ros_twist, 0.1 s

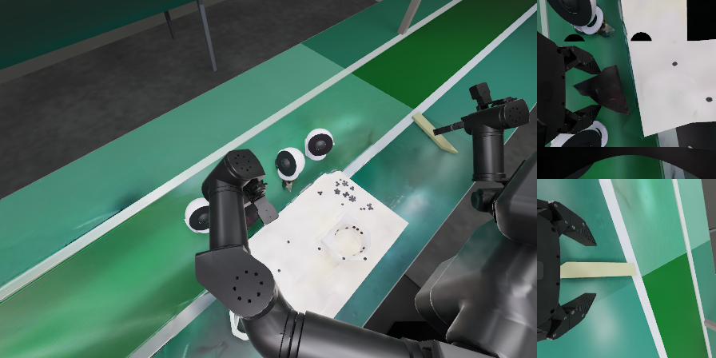R 263 -672 44, 46 -18 -87, -37 -93 0, 108. L 555 187 44, 26 -6 -96, 16 99 -1, 79. Camera 232 367 807, 39 -35 -85, -67 -75 0

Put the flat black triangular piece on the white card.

right_twist: {linear: {x: 0.000, y: 0.000, z: 0.000}, angular: {x: 0.00, y: 0.00, z: 0.00}}
right_gripper: {position: 0.108}
left_twist: {linear: {x: -0.087, y: -0.024, z: -0.009}, angular: {x: 0.02, y: 0.00, z: -0.33}}
left_gripper: {position: 0.037}
